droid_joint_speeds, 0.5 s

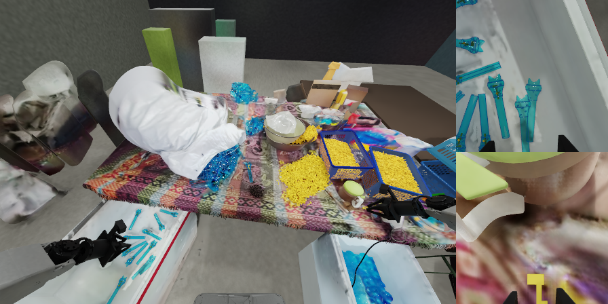R joints -41 -85 80 78 -59 -7 43, 463 -593 24, 35 45 -82, 64 -75 -14, 21. L joints 30 96 -83 -109 56 8 12, 326 481 1, 35 -31 -88, -66 -75 0, 35. Torso joints -371. Base. Camera 161 59 715, 69 0 -72, 0 -100 0

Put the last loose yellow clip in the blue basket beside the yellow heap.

[-0.01, 0.04, 0.00, -0.01, 0.00, -0.02, -0.02, 0.76, 0.00, 0.00, 0.00, 0.00, 0.00, 0.00, 0.00, 0.61, 0.000, 0.000, 0.000, 0.000]
